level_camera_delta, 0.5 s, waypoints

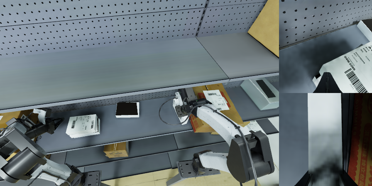R 243 705 419, 5 89 46, 96 -16 22, 26. L -464 675 353, 49 47 73, 87 -28 -40, 0. Camera 807, -2 78 62, 100 2 0

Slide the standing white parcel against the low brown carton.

R532499512507511495474 L500500500500500500500
